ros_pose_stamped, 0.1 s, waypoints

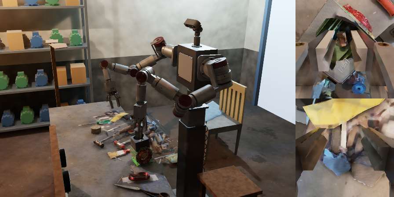R 453 -332 60, -12 40 -91, 96 29 0, 46. L 498 380 152, 5 -4 -100, -70 -71 0, 21. Camera 943 1736 899, -32 -88 -34, -94 35 0
right_pose: {position: {x: 0.4533, y: -0.3322, z: 0.0603}, orientation: {x: -0.583, y: -0.783, z: -0.128, w: 0.174}}
right_gripper: {position: 0.0455}
left_pose: {position: {x: 0.4979, y: 0.3798, z: 0.1520}, orientation: {x: 0.925, y: -0.379, z: 0.030, w: 0.010}}
left_gripper: {position: 0.0208}

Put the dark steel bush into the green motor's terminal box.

right_pose: {position: {x: 0.4540, y: -0.3323, z: 0.0602}, orientation: {x: -0.584, y: -0.783, z: -0.127, w: 0.172}}
right_gripper: {position: 0.0463}
left_pose: {position: {x: 0.4979, y: 0.3798, z: 0.1520}, orientation: {x: 0.925, y: -0.379, z: 0.035, w: 0.007}}
left_gripper: {position: 0.0206}
